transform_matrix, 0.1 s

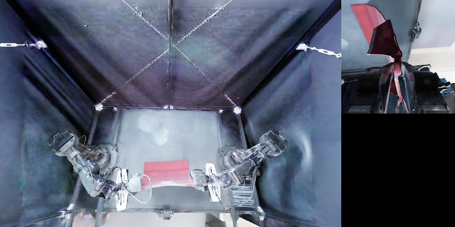R -162 -150 349, -13 48 -87, -99 -3 13, 11. L -184 142 355, -1 -51 -86, 98 17 -11, 10. Camera -172 5 1140, 44 -2 -90, 1 -100 3
right matrix: -0.031 -0.991 -0.127 -0.162 -0.876 -0.034 0.481 -0.150 -0.481 0.127 -0.868 0.349; gripper: 0.011
left matrix: -0.200 0.980 -0.014 -0.184 0.847 0.165 -0.506 0.142 -0.493 -0.113 -0.863 0.355; gripper: 0.010

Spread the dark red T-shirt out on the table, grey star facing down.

right matrix: -0.097 -0.977 -0.189 -0.213 -0.859 -0.014 0.512 -0.146 -0.503 0.211 -0.838 0.410; gripper: 0.000
left matrix: -0.171 0.974 -0.151 -0.221 0.847 0.067 -0.527 0.145 -0.503 -0.218 -0.836 0.414; gripper: 0.000
